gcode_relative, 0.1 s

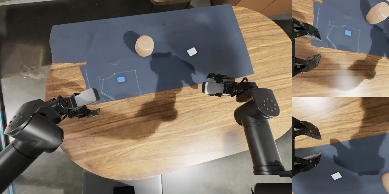R 485 -430 63, 32 3 -95, 95 -1 32, 47. L 390 121 67, 16 -39 -90, -95 -32 -3, 47. Camera 298 3 849, 15 -14 -98, -3 -99 14

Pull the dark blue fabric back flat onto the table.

T1 G91 G1 X1.2 Y1.0 Z-3.0 A-0.9 B0.3 C1.5 S42.8
T2 G91 G1 X2.1 Y-2.5 Z-3.1 A0.5 B0.1 C-1.0 S42.8
